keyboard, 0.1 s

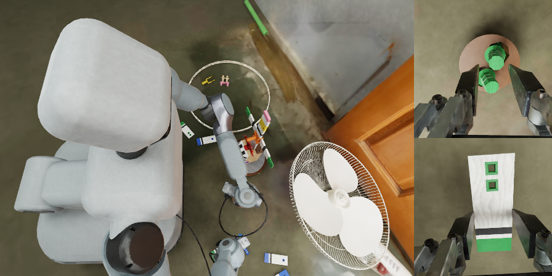R 71 1223 -71, -5 100 -3, 51 -1 -86, 41. L 158 1193 173, 3 99 12, 40 -12 91, 31. Camera 1290, 0 93 38, 100 0 0

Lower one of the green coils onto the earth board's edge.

R> x41 L> f3 w1 e1
